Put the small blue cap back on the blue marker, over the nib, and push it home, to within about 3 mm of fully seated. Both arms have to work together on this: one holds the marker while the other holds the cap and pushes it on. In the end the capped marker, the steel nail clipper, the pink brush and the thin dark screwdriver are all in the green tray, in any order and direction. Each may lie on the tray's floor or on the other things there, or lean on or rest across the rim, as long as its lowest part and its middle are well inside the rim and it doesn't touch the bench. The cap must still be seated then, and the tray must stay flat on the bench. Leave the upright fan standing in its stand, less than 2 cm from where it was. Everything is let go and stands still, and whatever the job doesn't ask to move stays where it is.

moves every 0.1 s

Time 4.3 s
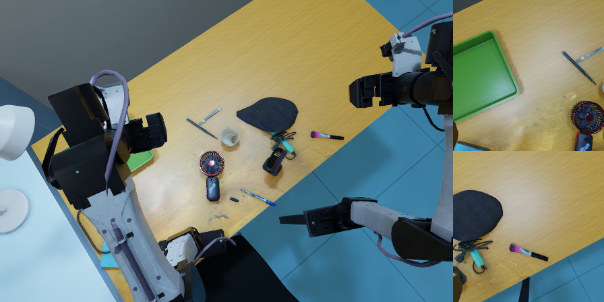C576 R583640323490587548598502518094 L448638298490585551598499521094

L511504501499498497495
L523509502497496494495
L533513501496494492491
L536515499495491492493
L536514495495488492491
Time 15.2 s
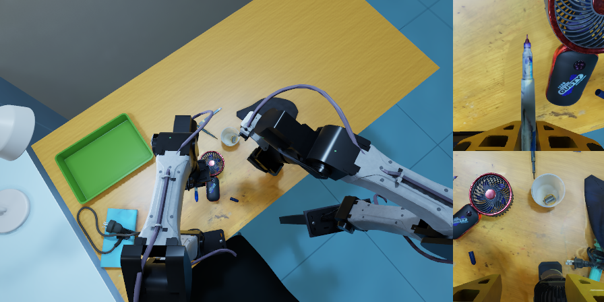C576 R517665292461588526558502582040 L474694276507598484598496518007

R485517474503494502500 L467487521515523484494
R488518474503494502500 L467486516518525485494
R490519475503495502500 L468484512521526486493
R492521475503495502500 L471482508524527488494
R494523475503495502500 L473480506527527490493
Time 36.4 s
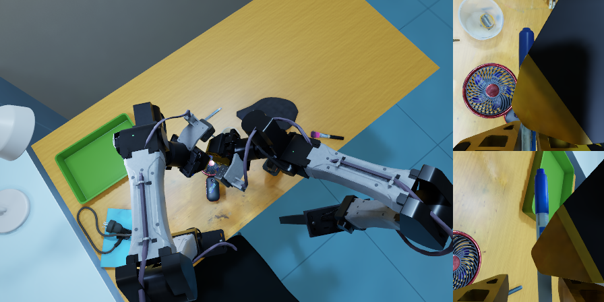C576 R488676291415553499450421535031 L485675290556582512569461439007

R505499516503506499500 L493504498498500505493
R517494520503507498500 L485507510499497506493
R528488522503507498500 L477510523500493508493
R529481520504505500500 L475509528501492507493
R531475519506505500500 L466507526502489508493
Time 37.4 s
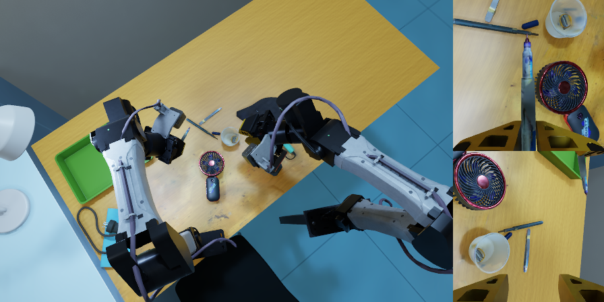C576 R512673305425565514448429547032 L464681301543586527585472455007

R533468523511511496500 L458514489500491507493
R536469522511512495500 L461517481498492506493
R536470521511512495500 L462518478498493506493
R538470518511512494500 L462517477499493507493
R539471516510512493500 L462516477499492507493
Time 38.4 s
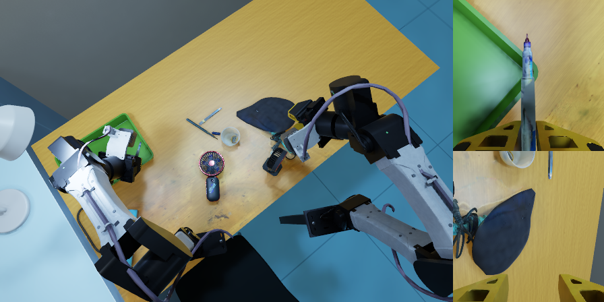C576 R543665311451579537450440562032 L432689292520590539597487480007

R543475500508511490500 L461520498495488505493
R540476498508511490500 L461517502495488505493
R540476495508511490500 L459511508496486506493
R542477492507511490500 L456508513498485507493
R541477491507510490500 L458508514498484506493
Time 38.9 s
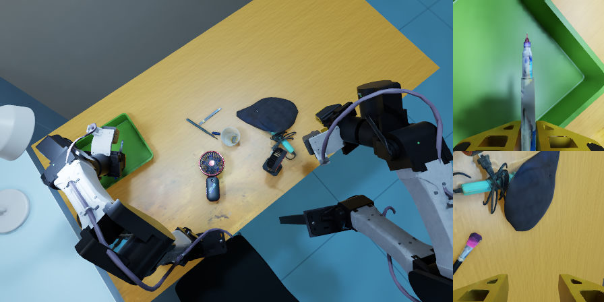C576 R560662307468585542452447570032 L417696296509591540600493493007

R539478488507510489500 L462514511497485504493
R539479484506510488500 L464519510498485504493
R538480484505510489500 L467521508498487504493
R537480482505510488500 L476520503497489502493
R536482478504509488500 L482519500497491502493
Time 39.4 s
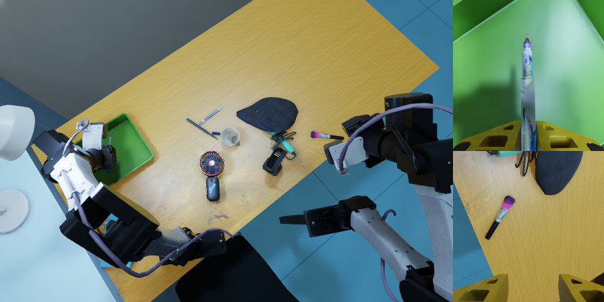C576 R574658298485589543456455578032 L407703301500591540600497505007

R533483478504508489500 L485516499498493502493
R522484489505505492500 L490516496498494501493
R512487498505502494500 L495518493497495500493
R507489501505500496500 L498520491496496499493
R505491501504500496500 L500523489495496498493
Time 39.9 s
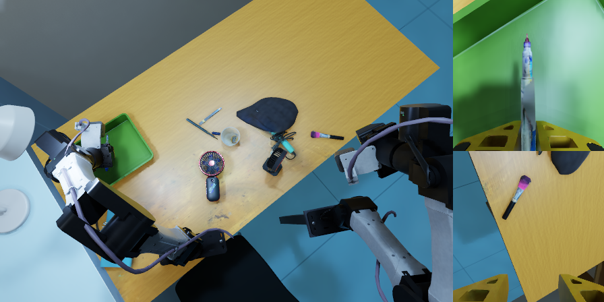C576 R580656294493589545458457580032 L404707303497591542600500508007

R504491501504500497500 L500523489495497499493
R504491501504500497500 L500522489496497499493
R503492500504500498500 L501518489496497499493
R502495500503500499500 L500514490496497499493
R501497500 L500511490496497499522
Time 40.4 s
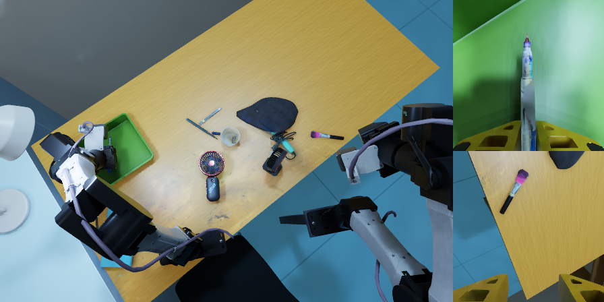C576 R581655294495588546458456579032 L404710303497591542600500508010

R500498500 L499510491496497499522
L500495490496497499515
L500480488496497499500
L499467490498498500500
L500459509502503505500
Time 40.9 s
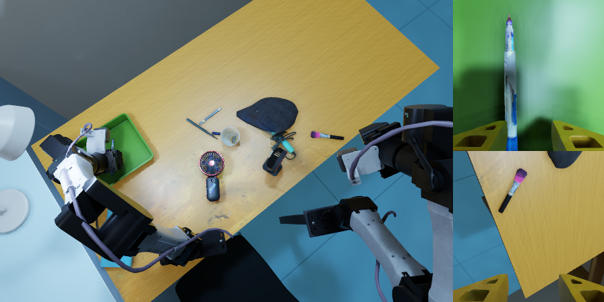C576 R581654294495588548457455578032 L407709299503593536599494509027

L507458523505507507500
L517464529504510506500
L528475532503513504500
L529480532503514503500
L529482531504513503500
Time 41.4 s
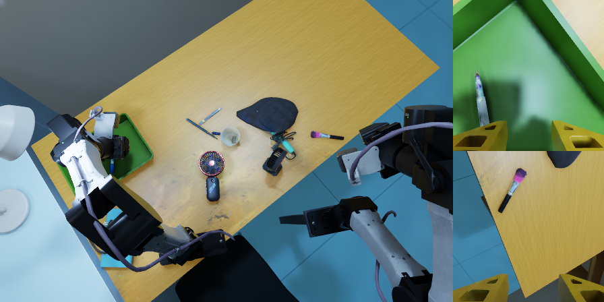C576 R581654294495588548457455578032 L416702309506592538600496495027

L530483530504513503505
L534486530504514502505
L534486530504514502500
L535486528505514501500
L537488527504514501500
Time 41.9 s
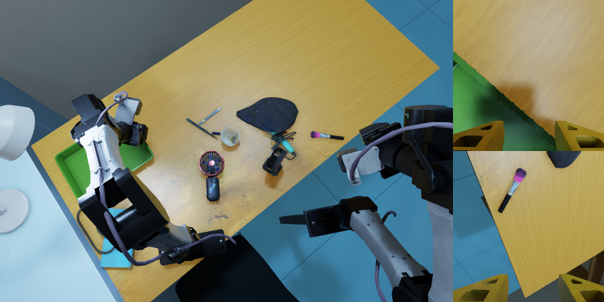C576 R581654294495588548457455578032 L430700320511592538597497477032

L538489526504514500500
L539490525504514500500
L540491523504514500500
L541493521503514499500
L542493520503514499500
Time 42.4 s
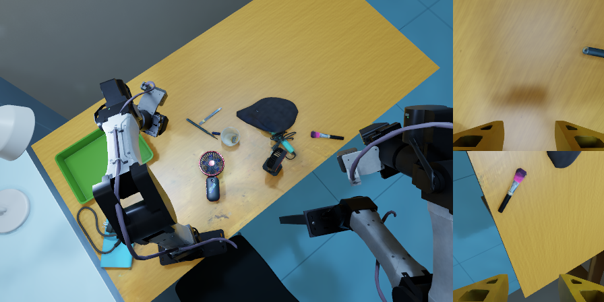C576 R581654294495588548457455578032 L446698328518591537591498459032

L543494519503514499500
L543495517503514499500
L544495516503514499505
L544495515503514499505
L544494514503513499500
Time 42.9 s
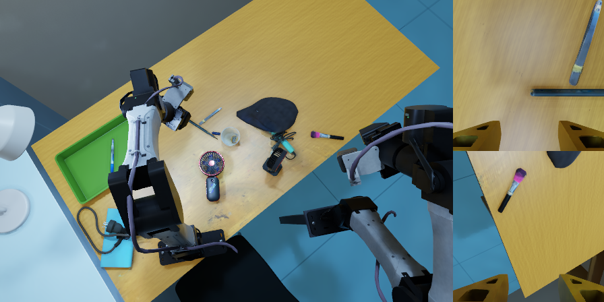C576 R581654294495588548457454578032 L464698332526590534582498443036

L545494512503513498500
L545494510503513498500
L545494509503513498500
L546494508503514498500
L547494507503514498500
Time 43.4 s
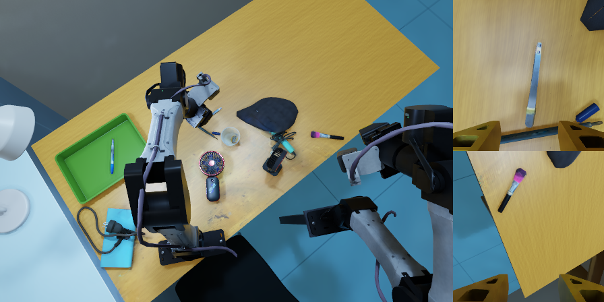C576 R581654294495588548457454578032 L481698334532590530571498430036

L547495505503514498500
L547495503503514498500
L547494503503514498500
L546494503503513498500
L547494502502513498500
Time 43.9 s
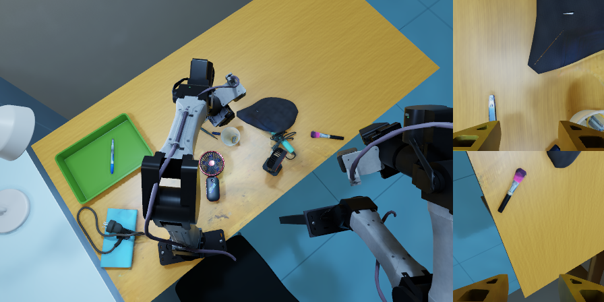C576 R581654294495588548457454578032 L500697334538589525557498418036

L548495501502514498500
L547495500502514497500
L547496497501514497500
L547496495501514498500
L548496494501514498500
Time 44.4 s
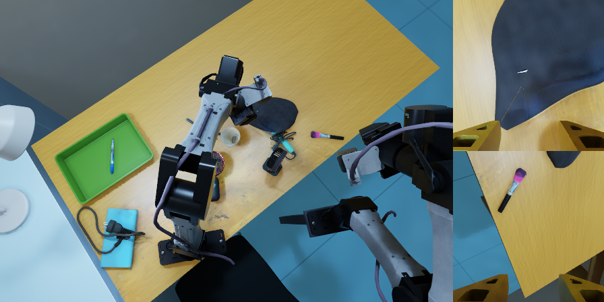C576 R581654294495588548457454578032 L518697334544588520542499409036

L547496493500514498500
L546497493500514498500
L546498493500513498500
L547498492500514497500
L547499491500514497500
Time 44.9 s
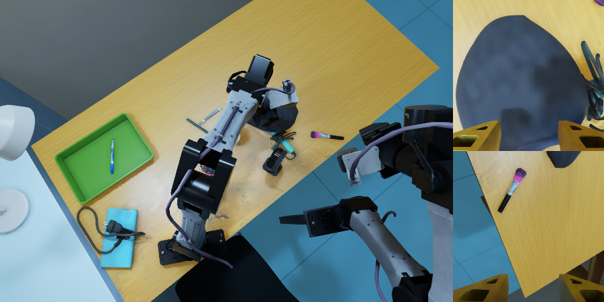C576 R581654294495588548458454578032 L536697331548587512526499403036

L547499490500514498500
L547500489500514498500
L547500488500514498500
L546501487500513497500
L545502487500513497500
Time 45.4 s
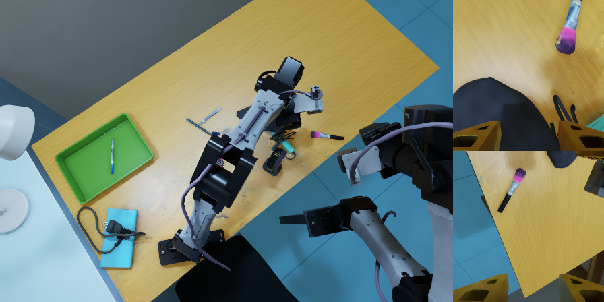C576 R581654294495588548457454578032 L554698328551586504509499400036

L531501490500509498500
L528501490499509498500
L527500490499508499500
L529501490500509498500
L523501490500507499500
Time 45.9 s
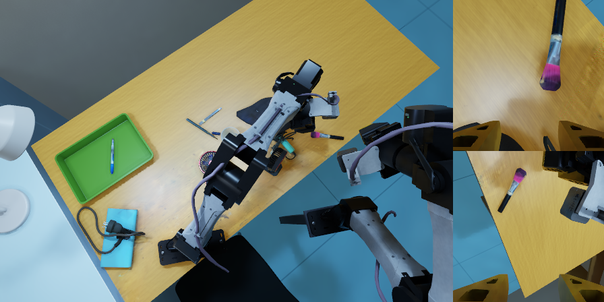C576 R581654294495588548457454578032 L564699325552586499499500400036

L519501490499506499500
L516501492499506499500
L516501493499506498500
L515502492499505499500
L515501491499505499500
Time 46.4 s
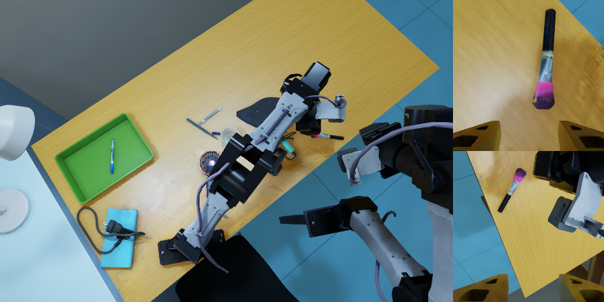C576 R581654294495588548457454578032 L569700323552585497494499400036

L514500491499505499500
L514500492500505499500
L513501492500504499500
L510501494499504499500
L508500495499503499500
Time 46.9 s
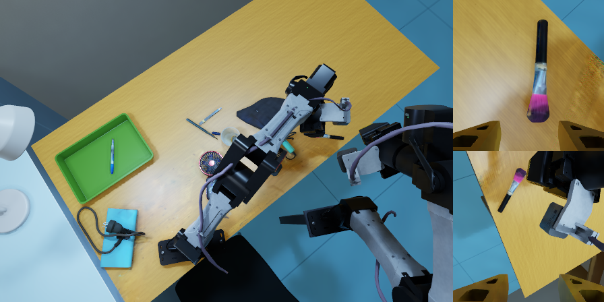C576 R581654294495588548457454578032 L572700322552585495491500400036

L506500496
L506500496
L506500496
L506500496
L505500496
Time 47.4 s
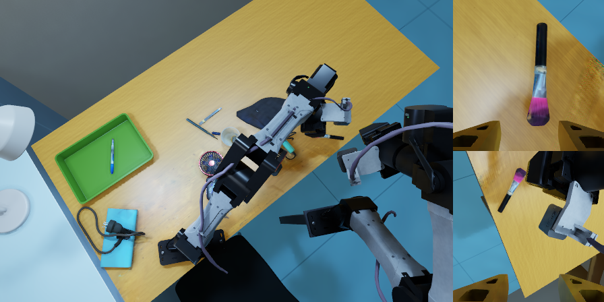C576 R581654294495588548457454578032 L573700322552585494490499400036

L503499497
L502499498
hold
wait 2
L507509497500501500500
L513518494500502500500
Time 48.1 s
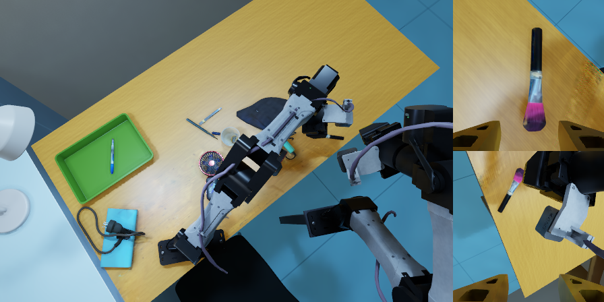C576 R581654294495588548457454578032 L574701320553585493488499401036

L518525492
L517526493
L513523495500500501500
L506516498
L504514500
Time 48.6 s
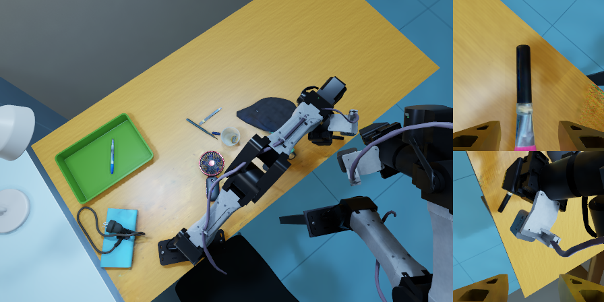C576 R581654294495588548457454578032 L581709317553585491484499401036

L504511502
L504512502
L503513501
L503512502
L503511502
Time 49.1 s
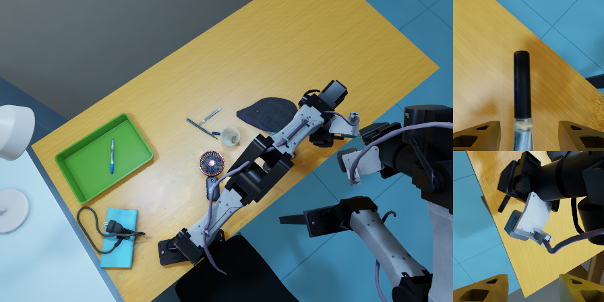C576 R581654294495588548457454578032 L583713317553584490484499401036

L503510503
L502509503
L501506503
L500503504
L500501505
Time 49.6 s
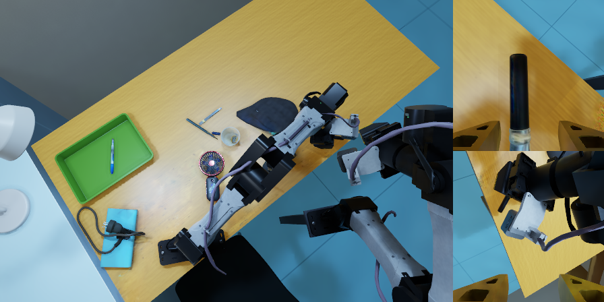C576 R581654294495588548457454578032 L584715316553584490484498401036

L500502505
L500501505
L499501505
L499501504
L499501503
L499501502
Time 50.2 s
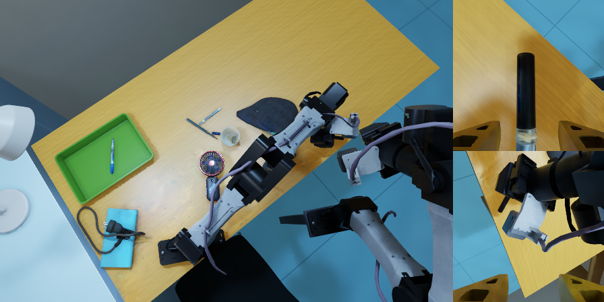C576 R581654294495588548457454578032 L584715317552585492486499401036

hold
hold
hold
hold
L500500500499500500463
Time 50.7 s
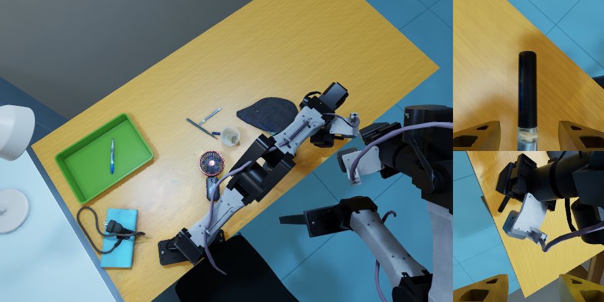C576 R581654294495588548457454578032 L584715317552585492486499401024

L500500499499500500463
L500500500499500500488
L500500499499500500490
L500500499499500500490
L499500499499500500490
L489482501
L478464504
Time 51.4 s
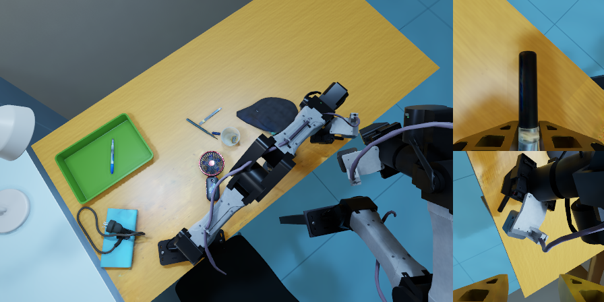C576 R581654294495588548457454578032 L584715317552585492486499401010

L471453508501500499490
L466444518504498496490
L465445525506495494490
L463453524505494495490
L461467520503493497490
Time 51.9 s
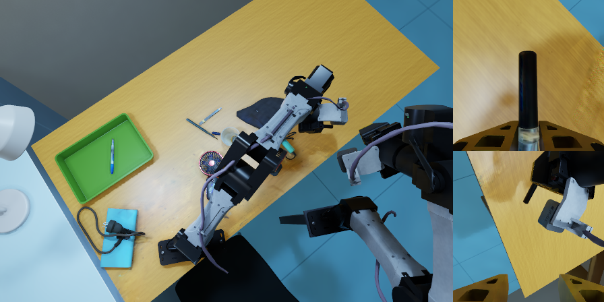C576 R581654294495588548457454578032 L570703324551586495494498400010

L460477518502492498490
L458479517501492498490
L459476518503491497490
L459473518504491496490
L459472517504491496490
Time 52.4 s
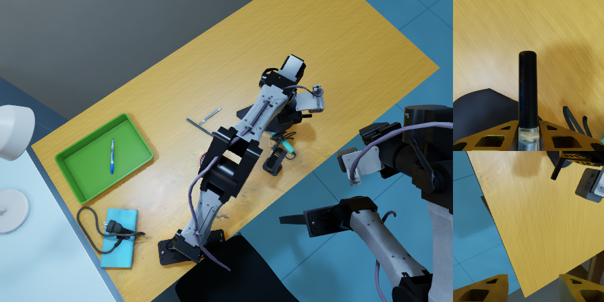C576 R581654294495588548457454578032 L553702331550586500507496400010

L459473516504490497490
L458476515504490497490
L458477513504490497490
L456477512504489497490
L456477510504489498490
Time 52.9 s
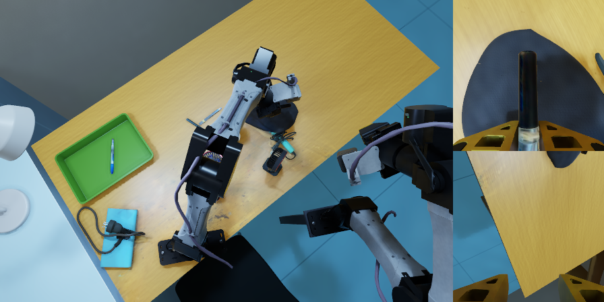C576 R581654294495588548457454578032 L536700337550586508522496402010

L456477508504489498490
L456478507504489498490
L455479505504488498490
L454480504504488498490
L454481502503488499490
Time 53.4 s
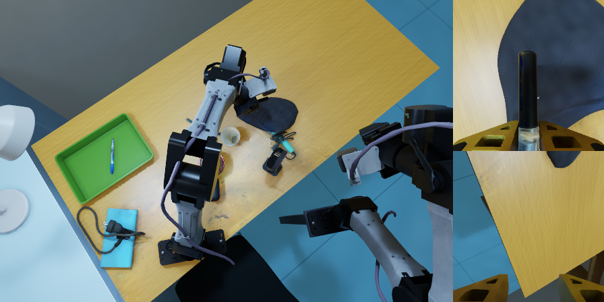C576 R581654294495588548457454578032 L519697340548586516537496407010

L454481500504488499490
L454482498504488499490
L454483496504487499490
L454483495504487500490
L454485493503487500490
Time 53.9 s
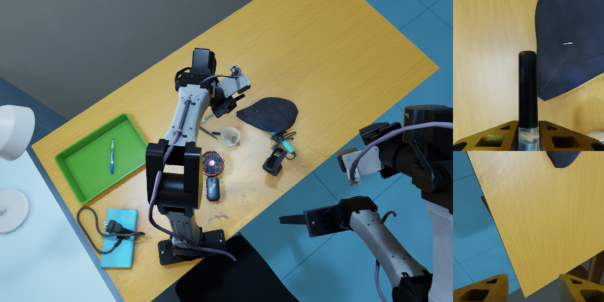C576 R581654294495588548457454578032 L501696340545586524552496415010

L454485492504487500490
L454486490504487500490
L454487488504487501490
L455488486504487501490
L456489485503486501490
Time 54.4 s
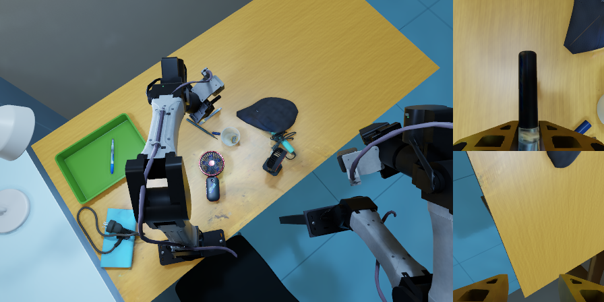C576 R581654294495588548457454578032 L483695336541586532566496425010

L456490482503486501490
L456490481503486501490
L457491479503486502490
L458492479504485502490
L459494478503485502490
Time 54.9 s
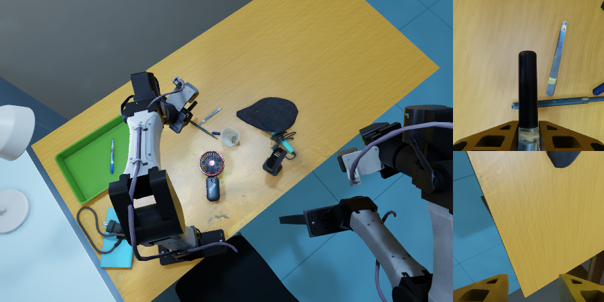C576 R581654294495588548457454578032 L467694331535585539578496438010

L459495476502484502490
L459496476502484502490
L459496475503484502490
L460497475503483502490
L461498474502483502490
